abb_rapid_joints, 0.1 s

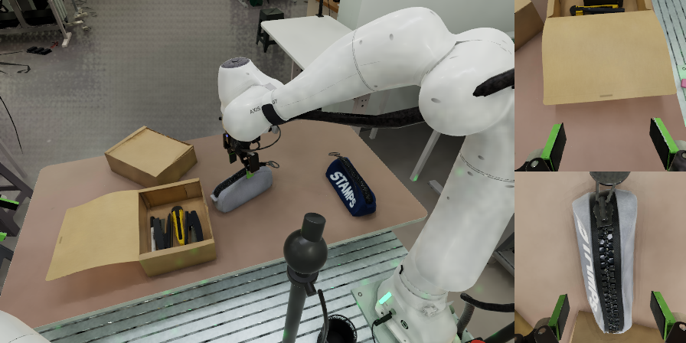R joints 34 5 4 -120 -1 126 112, 440 -62 105, 0 0 -100, -94 -34 1, 83. L joints -43 -55 71 -136 7 100 102, 349 507 182, -2 -71 -71, -100 2 0, 83. Camera -216 87 741, 69 -21 -69, -29 -96 0
T_ROB_R: MoveAbsJ [33.7,5.4,4.4,-120.2,-0.5,126.1,111.7], vmax, fine, tool0;
T_ROB_R: g_MoveTo 83.0;
T_ROB_L: MoveAbsJ [-43.1,-55.1,71.0,-136.3,6.7,99.9,101.8], vmax, fine, tool0;
T_ROB_L: g_MoveTo 83.2;

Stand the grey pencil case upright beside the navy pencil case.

T_ROB_R: MoveAbsJ [33.8,7.6,4.4,-121.9,-0.8,130.2,111.9], vmax, fine, tool0;
T_ROB_R: g_MoveTo 83.2;
T_ROB_L: g_MoveTo 83.0;
